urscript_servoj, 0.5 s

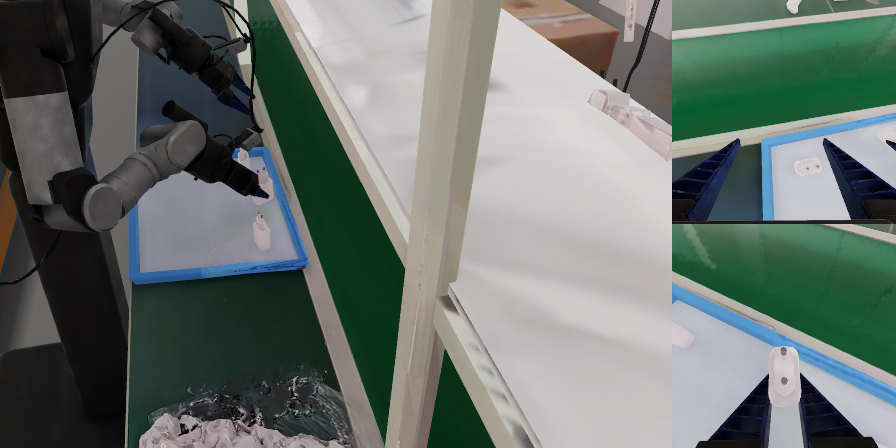R joints -12 -20 47 -112 5 56 -62, 361 3 60, 65 37 -67, 50 -86 1, 26. L joints -1 63 -23 -141 13 61 36, 373 235 176, 73 -13 -67, -17 -99 0, 99. Camera 234 -1228 843, 19 79 -58, 97 -23 1
servoj([-0.2138, -0.3575, 0.8145, -1.9490, 0.0954, 0.9845, -1.0752]) # right
rq_move(191) # right
servoj([-0.0098, 1.1041, -0.4063, -2.4559, 0.2196, 1.0632, 0.6336]) # left
rq_move(12) # left

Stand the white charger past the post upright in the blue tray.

servoj([-0.2096, -0.3483, 0.8704, -1.9058, 0.1572, 0.9524, -1.0122]) # right
rq_move(218) # right
rq_move(10) # left
